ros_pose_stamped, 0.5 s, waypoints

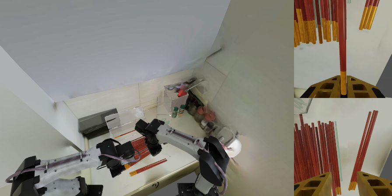R 190 -68 115, -3 0 -100, -87 -50 2, 29. L 98 123 102, -2 3 -100, -86 -51 0, 5. Camera -63 -41 840, 67 0 -74, -1 -100 -1
right_pose: {position: {x: 0.1900, y: -0.0683, z: 0.1151}, orientation: {x: 0.865, y: -0.501, z: -0.010, w: 0.007}}
right_gripper: {position: 0.0289}
left_pose: {position: {x: 0.0976, y: 0.1229, z: 0.1016}, orientation: {x: -0.868, y: 0.496, z: 0.016, w: 0.008}}
left_gripper: {position: 0.0054}

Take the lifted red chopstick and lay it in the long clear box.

right_pose: {position: {x: 0.1900, y: -0.0915, z: 0.1441}, orientation: {x: 0.867, y: -0.498, z: 0.000, w: 0.008}}
right_gripper: {position: 0.0304}
left_pose: {position: {x: 0.1617, y: 0.1612, z: 0.1172}, orientation: {x: -0.855, y: 0.518, z: -0.009, w: 0.022}}
left_gripper: {position: 0.0000}
